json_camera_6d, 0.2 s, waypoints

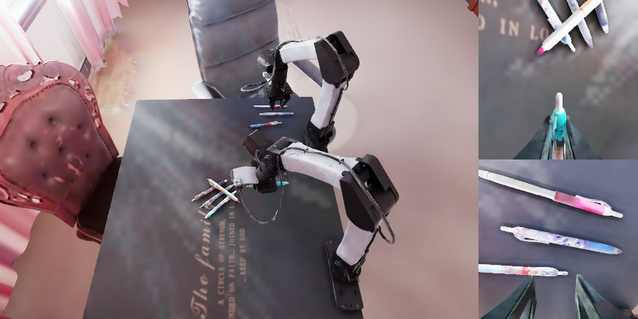R 153 -219 1227, 2 61 79, 96 -24 15, 37. L 57 86 978, -22 44 87, -17 -90 41, 12. Camera 948, 0 -57 -82
{"right": {"position": [0.153, -0.219, 1.227], "rotation": [-0.281, -0.754, 0.593, 0.959, -0.236, 0.154], "gripper": 0.037}, "left": {"position": [0.057, 0.086, 0.978], "rotation": [-0.960, 0.062, -0.272, -0.173, -0.897, 0.408], "gripper": 0.012}}

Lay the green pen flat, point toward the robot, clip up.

{"right": {"position": [0.152, -0.230, 1.227], "rotation": [-0.730, -0.556, 0.398, 0.683, -0.602, 0.412], "gripper": 0.038}, "left": {"position": [0.074, 0.115, 0.990], "rotation": [-0.990, 0.045, -0.133, -0.107, -0.853, 0.510], "gripper": 0.000}}
